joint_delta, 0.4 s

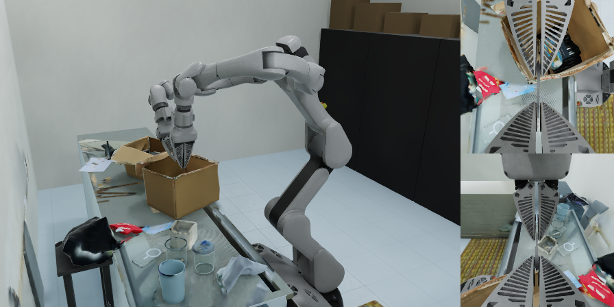R joints 16 -38 -65 -83 34 -28 66, 557 67 280, -6 77 -64, 100 7 0, 7. L joints -68 39 122 -93 -50 43 -60, 551 142 278, 1 -18 -98, -100 -8 0, 6. Base. Camera 918 1649 885, -33 -88 -34, -93 36 0

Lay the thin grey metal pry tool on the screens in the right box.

R499500501500500500500497 L500500500500500500500497 B500500500
